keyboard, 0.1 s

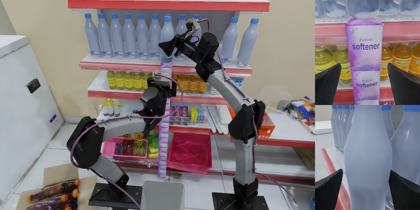R 38 260 811, -75 -36 56, 60 1 80, 72. L 32 419 732, 15 -33 93, 99 1 -16, 74. Camera 1228, 0 61 80, 100 0 0

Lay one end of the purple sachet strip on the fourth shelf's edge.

R> d7 f3 s5 L> a4 r1 s15
